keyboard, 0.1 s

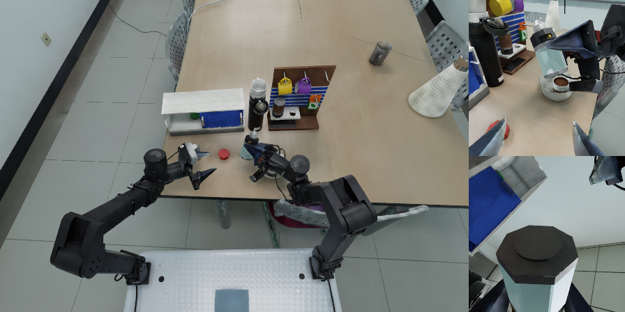R 40 733 467, -81 -10 58, -39 -64 -66, 44. L -100 747 411, 89 20 41, 41 0 -91, 62. Camera 921, -2 87 50, 100 2 0

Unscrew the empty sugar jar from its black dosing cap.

R> a14 s9 i9 q2 l4 x12
